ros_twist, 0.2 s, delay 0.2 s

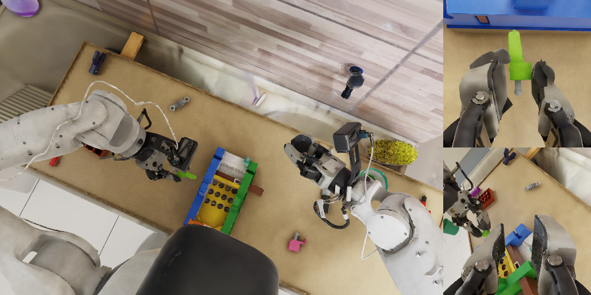R 413 -60 240, 30 93 -23, 72 -37 -58, 24. L 278 152 112, -6 -64 -76, -100 -1 9, 19. Camera 189 1 1060, 19 8 -98, 40 -91 0

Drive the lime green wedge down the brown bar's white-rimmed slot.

right_twist: {linear: {x: 0.002, y: 0.000, z: 0.000}, angular: {x: 0.00, y: -0.01, z: -0.02}}
right_gripper: {position: 0.023}
left_twist: {linear: {x: 0.108, y: -0.063, z: 0.088}, angular: {x: -0.16, y: -0.34, z: -0.08}}
left_gripper: {position: 0.000}
